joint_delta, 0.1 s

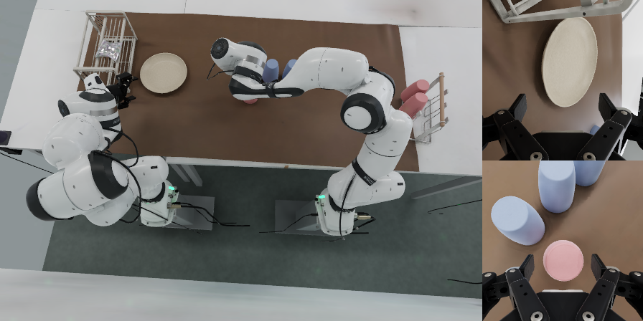R joints 4 28 54 -99 -46 103 117, 465 7 119, 26 -31 -92, -69 -72 5, 77. L joints 9 -35 10 -167 -71 147 19, 407 500 125, 67 -35 -65, 58 -29 76, 87. Camera -222 12 1168, 30 1 -95, 5 -100 0

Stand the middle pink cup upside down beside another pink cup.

R447408534490581475436501 L500500500500500500500501
